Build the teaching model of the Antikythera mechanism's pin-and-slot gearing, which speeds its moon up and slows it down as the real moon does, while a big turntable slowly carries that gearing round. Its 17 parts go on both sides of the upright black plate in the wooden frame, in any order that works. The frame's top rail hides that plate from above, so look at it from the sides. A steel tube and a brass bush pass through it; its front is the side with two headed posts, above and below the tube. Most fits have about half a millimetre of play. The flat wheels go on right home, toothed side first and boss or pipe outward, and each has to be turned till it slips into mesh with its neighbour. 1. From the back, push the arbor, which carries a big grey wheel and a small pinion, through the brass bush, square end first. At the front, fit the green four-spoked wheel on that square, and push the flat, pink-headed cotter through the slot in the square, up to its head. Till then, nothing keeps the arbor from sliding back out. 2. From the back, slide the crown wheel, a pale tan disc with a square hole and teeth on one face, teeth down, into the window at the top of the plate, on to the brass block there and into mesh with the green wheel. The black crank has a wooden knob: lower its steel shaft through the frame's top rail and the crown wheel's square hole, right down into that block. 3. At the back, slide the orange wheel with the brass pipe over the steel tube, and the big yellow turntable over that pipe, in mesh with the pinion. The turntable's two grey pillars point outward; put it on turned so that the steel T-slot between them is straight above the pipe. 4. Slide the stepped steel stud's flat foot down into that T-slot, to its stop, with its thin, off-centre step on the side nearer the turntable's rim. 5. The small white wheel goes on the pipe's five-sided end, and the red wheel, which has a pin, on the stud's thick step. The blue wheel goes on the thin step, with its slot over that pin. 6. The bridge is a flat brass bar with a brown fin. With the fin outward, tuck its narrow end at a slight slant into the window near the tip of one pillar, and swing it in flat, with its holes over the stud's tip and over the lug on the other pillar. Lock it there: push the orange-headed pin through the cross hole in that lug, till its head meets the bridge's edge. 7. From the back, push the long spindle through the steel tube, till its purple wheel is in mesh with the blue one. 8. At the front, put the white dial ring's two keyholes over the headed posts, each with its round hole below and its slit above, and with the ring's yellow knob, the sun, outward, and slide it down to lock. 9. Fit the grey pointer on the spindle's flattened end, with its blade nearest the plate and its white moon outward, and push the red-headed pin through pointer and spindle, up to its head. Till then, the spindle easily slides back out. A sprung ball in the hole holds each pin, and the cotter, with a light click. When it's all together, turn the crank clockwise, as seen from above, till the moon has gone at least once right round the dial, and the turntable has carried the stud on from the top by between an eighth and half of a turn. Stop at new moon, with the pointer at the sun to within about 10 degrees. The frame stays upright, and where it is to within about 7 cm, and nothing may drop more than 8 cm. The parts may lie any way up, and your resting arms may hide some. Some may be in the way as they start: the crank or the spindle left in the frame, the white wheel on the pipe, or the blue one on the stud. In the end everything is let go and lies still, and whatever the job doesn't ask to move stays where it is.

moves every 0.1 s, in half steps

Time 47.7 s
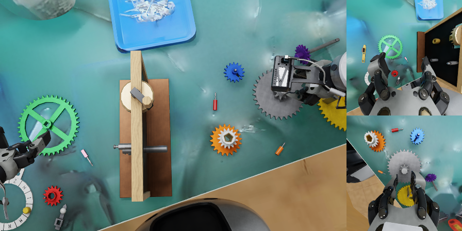C580 R570704305461592508515498599033e643616245 L429683274517576563597476503086e393602166

R498514499498502499500
R498514499
R499506502
hold
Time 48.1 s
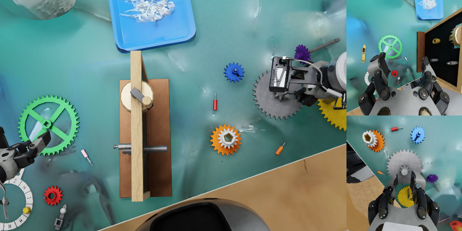C580 R570706305461592508516498599033e642618245 L429683274517576563597476503086e393602166

hold
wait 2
R498512501
R495522503
R494526498
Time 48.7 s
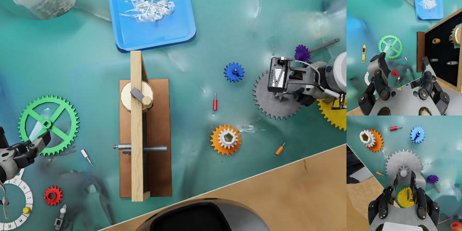C580 R570709305461592508516498599033e642619246 L429683274517576563597476503086e393602166

R495516497
R496512499
R496512501498500501500
R496516499
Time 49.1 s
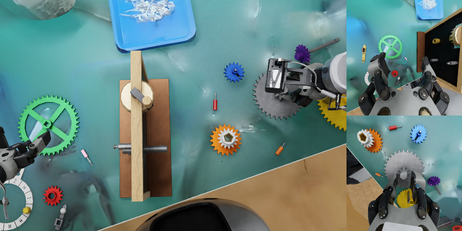C580 R569711305461592508516499599033e641621247 L429683274517576563597476503086e393602166

R496516499
R497514497
R497510497
R496508499
